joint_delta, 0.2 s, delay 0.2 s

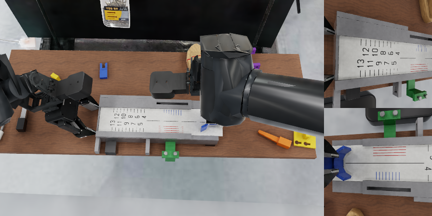R joints -82 -23 105 -90 -24 63 52, 485 -123 186, 2 -7 -100, 100 2 2, 18. L joints -69 44 -105 -74 40 7 -42, 482 165 121, 2 -57 -82, -100 -4 0, 62. Camera 144 -27 936, 42 2 -91, 5 -100 0

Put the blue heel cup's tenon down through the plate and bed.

R509503501509502495495482 L500500500500500500500499
